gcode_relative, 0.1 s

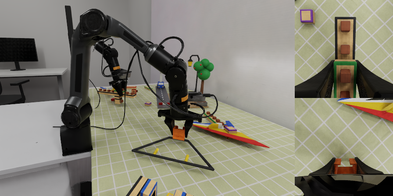R 328 -398 41, 19 14 -97, 71 -70 4, 40. L 224 38 85, 22 -18 -96, -74 -68 -3, 31. Camera 32 -842 319, 35 89 -28, 93 -36 1

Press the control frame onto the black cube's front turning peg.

T1 G91 G1 X-2.5 Y13.2 Z7.1 A-3.3 B-2.8 C3.1 S0.0
T2 G91 G1 X3.7 Y2.3 Z6.6 A-0.5 B-4.2 C-2.9 S0.0
